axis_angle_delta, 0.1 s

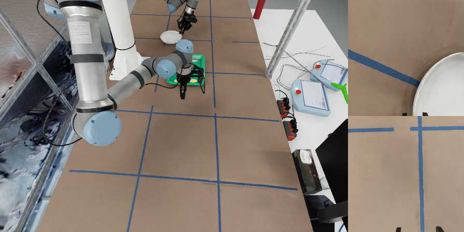R 404 -371 160, 0 -1 -100, 0 -100 1, 47. L 340 446 39, -33 -16 -93, -84 -39 37, 23. Camera 435 -1116 982, -7 58 -81, 100 9 -2

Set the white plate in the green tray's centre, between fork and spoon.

right position: 0.0 0.0 0.0; gripper: 4.6
left position: -0.2 -0.1 -0.6; rotation: 0.90 0.44 -0.04 0.2; gripper: 2.3
